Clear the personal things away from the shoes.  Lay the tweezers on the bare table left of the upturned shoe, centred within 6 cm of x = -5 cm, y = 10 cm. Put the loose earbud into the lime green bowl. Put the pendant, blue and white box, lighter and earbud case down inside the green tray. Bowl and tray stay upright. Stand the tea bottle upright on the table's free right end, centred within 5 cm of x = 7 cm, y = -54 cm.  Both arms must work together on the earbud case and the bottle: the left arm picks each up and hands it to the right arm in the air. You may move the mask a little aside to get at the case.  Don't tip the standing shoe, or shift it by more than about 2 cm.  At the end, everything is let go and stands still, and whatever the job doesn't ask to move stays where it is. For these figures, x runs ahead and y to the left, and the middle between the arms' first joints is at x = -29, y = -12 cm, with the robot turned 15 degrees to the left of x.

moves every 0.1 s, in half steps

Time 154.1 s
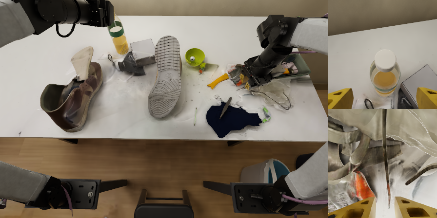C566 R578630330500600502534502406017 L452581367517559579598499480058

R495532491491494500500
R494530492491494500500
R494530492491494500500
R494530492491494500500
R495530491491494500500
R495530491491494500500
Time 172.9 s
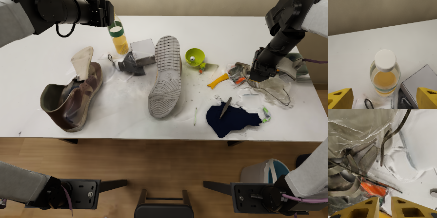C566 R579621332499600498466497406011 L452581367517559579598499480058

R478468471503448496505
R478478467503444496505
R477484465503442496500
R478486471504440495500
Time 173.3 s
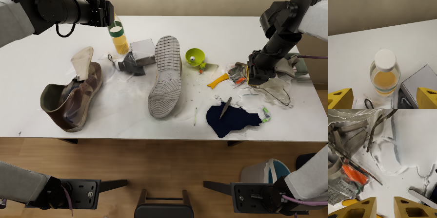C566 R575620327499600496490496401015 L452581367517559579598499480058

R479484477506440494500
R480484479507440496500
R480486479509440495505
R482486478509440495505
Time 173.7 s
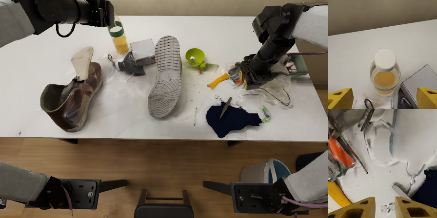C566 R570620323500600496517496402018 L452581367517559579598499480058

R481486481509438495505
R482486483508438494500
R482486483508438494500
R483488480508440494500
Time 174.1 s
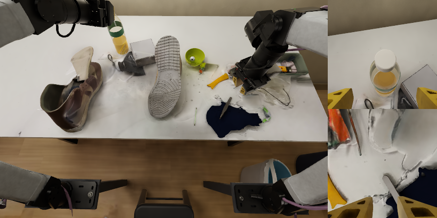C566 R566620320501600497541497409022 L452581367517559579598499480058

R483486482509444495500
R487486484509450495500
R490486490509456495500
R496486493509468495500
